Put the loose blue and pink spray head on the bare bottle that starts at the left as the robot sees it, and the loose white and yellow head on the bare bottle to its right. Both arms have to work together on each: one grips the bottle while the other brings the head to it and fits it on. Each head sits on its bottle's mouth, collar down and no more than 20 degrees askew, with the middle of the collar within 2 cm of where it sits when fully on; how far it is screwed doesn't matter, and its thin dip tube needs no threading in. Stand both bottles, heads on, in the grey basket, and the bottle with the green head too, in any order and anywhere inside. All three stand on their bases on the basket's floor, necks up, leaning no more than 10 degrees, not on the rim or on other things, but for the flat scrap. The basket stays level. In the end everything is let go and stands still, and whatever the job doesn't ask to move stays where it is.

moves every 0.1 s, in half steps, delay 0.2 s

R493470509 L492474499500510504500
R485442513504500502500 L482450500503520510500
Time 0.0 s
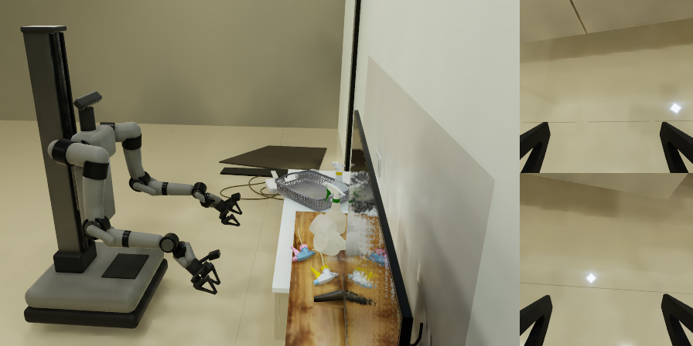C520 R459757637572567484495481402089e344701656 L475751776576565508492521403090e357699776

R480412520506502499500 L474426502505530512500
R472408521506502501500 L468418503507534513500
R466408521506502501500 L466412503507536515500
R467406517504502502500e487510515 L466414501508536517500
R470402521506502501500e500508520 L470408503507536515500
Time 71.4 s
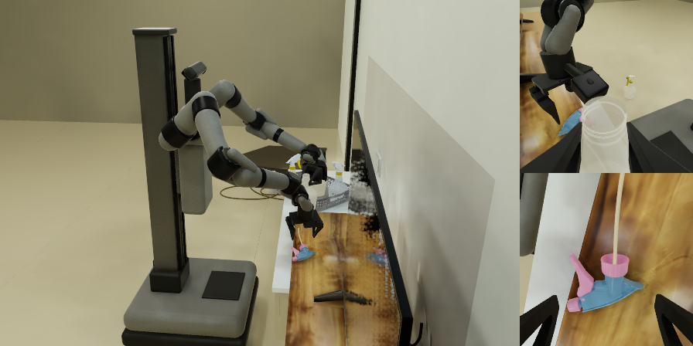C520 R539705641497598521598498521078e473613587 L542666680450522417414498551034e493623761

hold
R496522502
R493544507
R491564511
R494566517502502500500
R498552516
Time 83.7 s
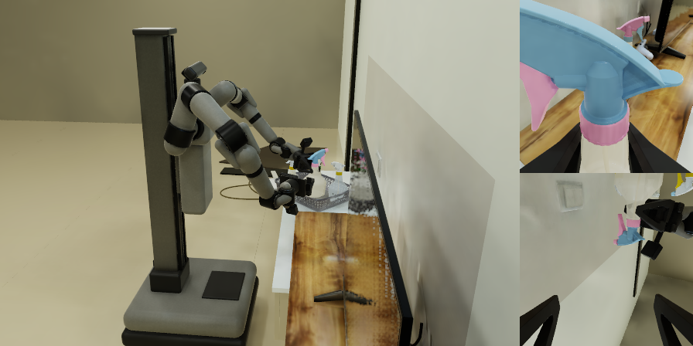C520 R541657670551503586414502551077e478595594 L559669725550521416414502449034e473601779

L512510561498460500490
L512510561500460500490
L512512559500462502490
L512510559500462502490
L512510561498460500490
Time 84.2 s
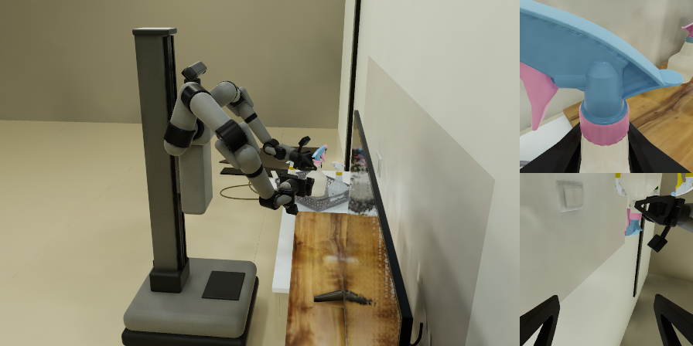C520 R541657670551503586414502551077e478595594 L564671740576520439437502422034e470600781

L502508536498476500490e491508507
L501510530498480502490
L504512536500478502490
L504512540502476502490
L500510522500486502490
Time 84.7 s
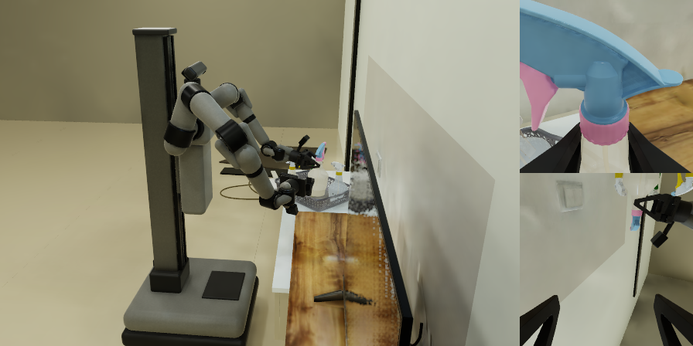C520 R541657670551503586414502551077e478595594 L567672751590519460459501409034e469601781

L500508518500488502490
L500508520500486502490
L502508520500486502490
L501508514498490502490
L501510514498490502490
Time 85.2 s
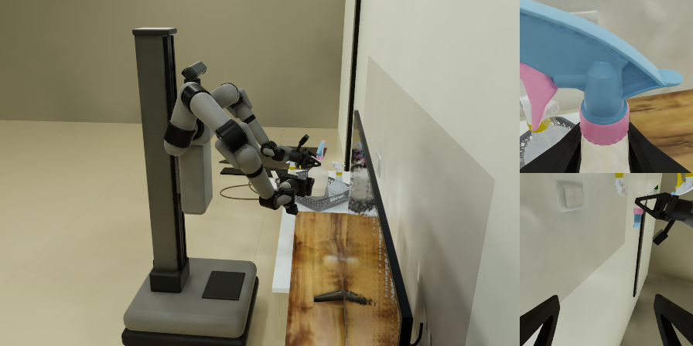C520 R541657670551503586414502551077e478595594 L569672758594519473472502404034e469602781

L502508518500490502490
L502508518500490502490
L501506512500492502490
L499506506
L498506502
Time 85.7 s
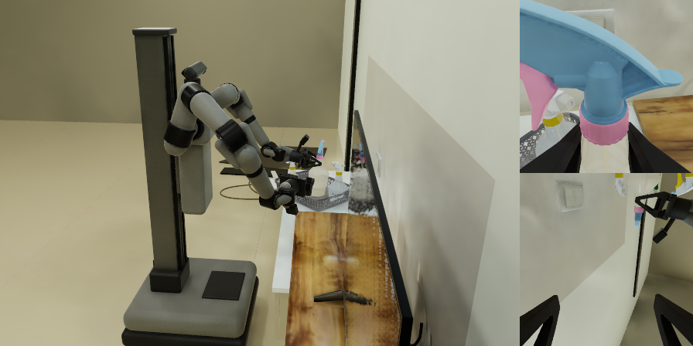C520 R541657670551503586414502551077e478595594 L570673761596519480479501402034e469602781

L498504500
L498504500
L498506500
L498504500
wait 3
L500524500
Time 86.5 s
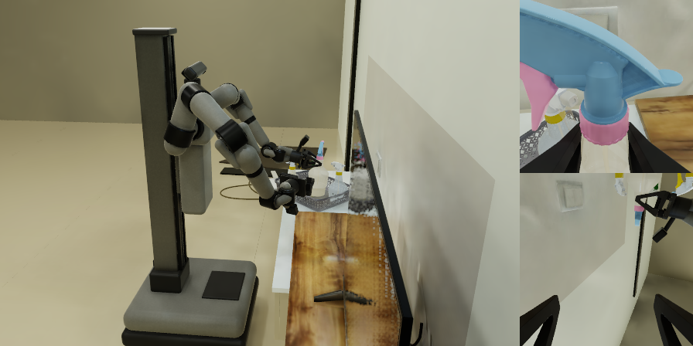C520 R541657670551503586414502551077e478595594 L569674762596520481480501402034e470604781

L498548500
L498570498
L499572492
L501544490
L499542486
L501548490
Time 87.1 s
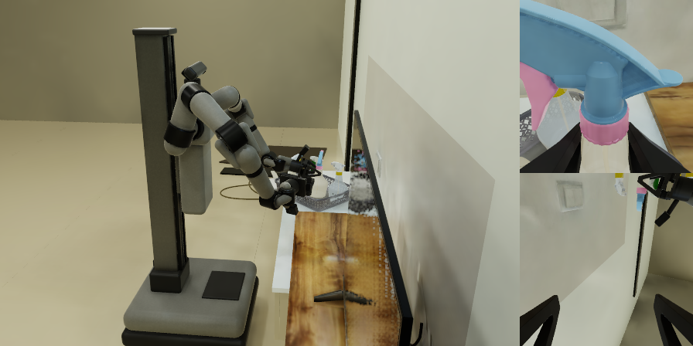C520 R541657670551503586414502551077e478595594 L569687764596521484483501401034e472613779

L503540494
L495536486
L501510490500504496526
L504498496502502498526
L501494494500504498523
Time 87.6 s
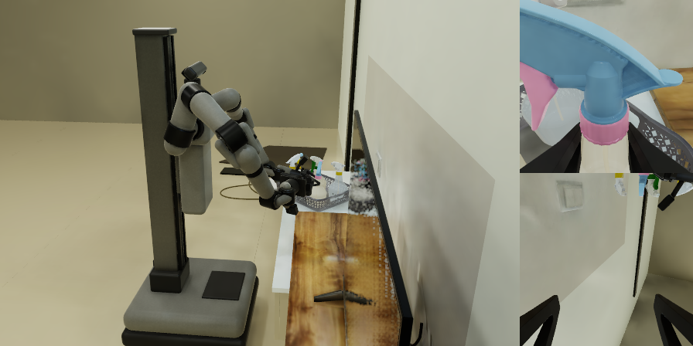C520 R541657670551503586414502551077e478595594 L569697763596521483483501402035e473622776

L500496496500504498505
L500496496
L502496496
L502496498
L480492502
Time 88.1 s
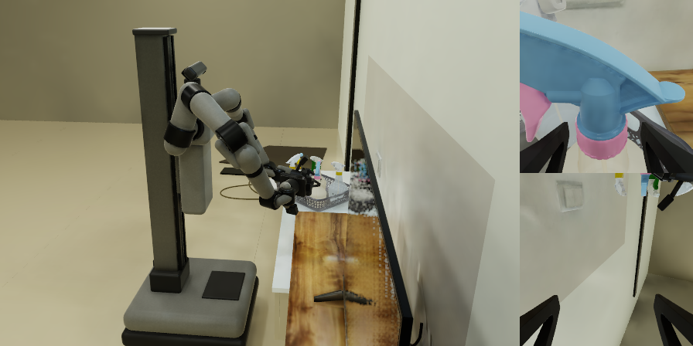C520 R541657670551503586414502551077e478595594 L569697763596520483482501402058e473622776

L457488509
L433488515
L426488522
L449490515
L451472515
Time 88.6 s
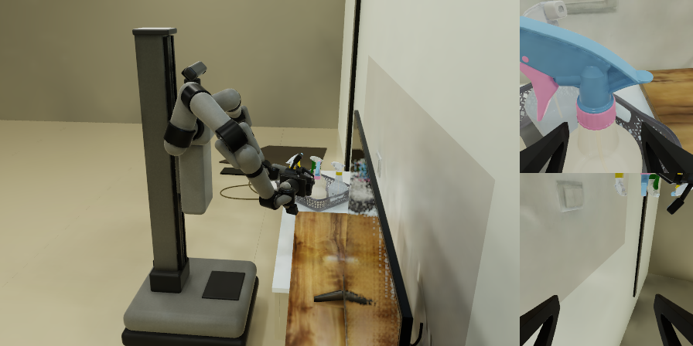C520 R541657670551503586414502551077e478595594 L561695763596519480480501402058e470618779

L437452517
L428434520
L439418529
L468442517
L489476513
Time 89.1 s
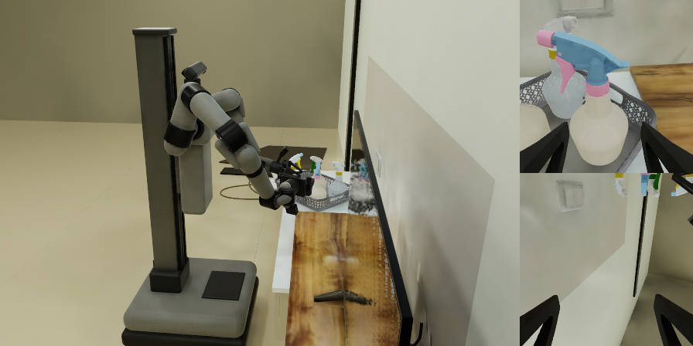C520 R541657670551503586414502551077e478595594 L545686765596520480480500402058e465607782

L498498504
hold
hold
hold
hold
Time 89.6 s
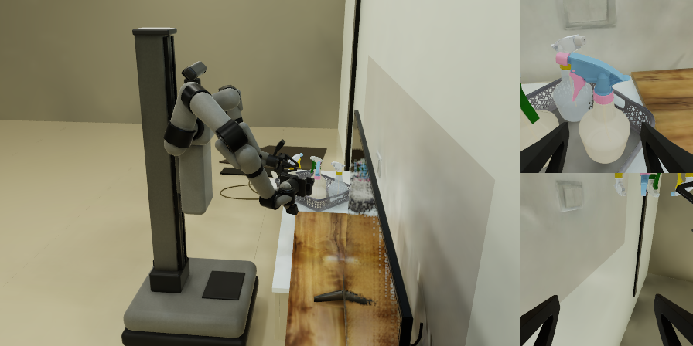C520 R541657670551503586414502551077e478595594 L543680767596519481480501402058e463600783

hold
hold
hold
hold
hold
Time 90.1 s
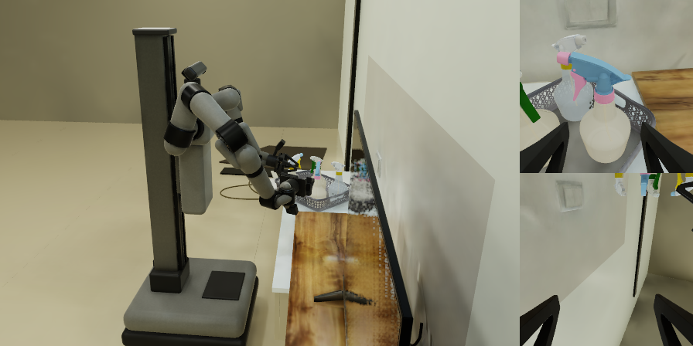C520 R541657670551503586414502551077e478595594 L543680767596520481481501402058e463600783

hold
hold
hold
hold
hold
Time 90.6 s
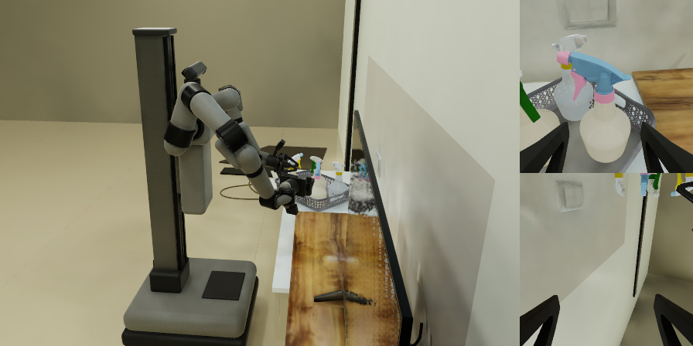C520 R541657670551503586414502551077e478595594 L543680768596520481481501402058e463600783

done
